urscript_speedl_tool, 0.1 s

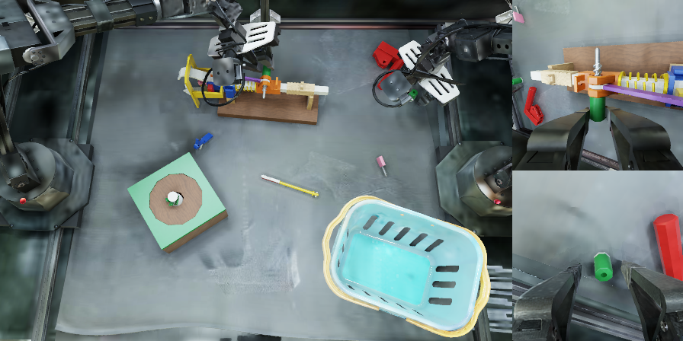R 348 841 467, 1 100 1, -51 0 86, 39. L 9 761 490, 46 88 -11, -87 48 12, 16. Camera 862, -2 95 32, 100 2 0

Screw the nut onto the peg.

speedl(in_tool([0.002, 0.003, -0.003, 0.00, 0.00, 0.00]), a=5) # right
rq_move(89) # right
speedl(in_tool([0.000, 0.000, 0.000, 0.00, 0.00, 0.00]), a=5) # left
rq_move(255) # left
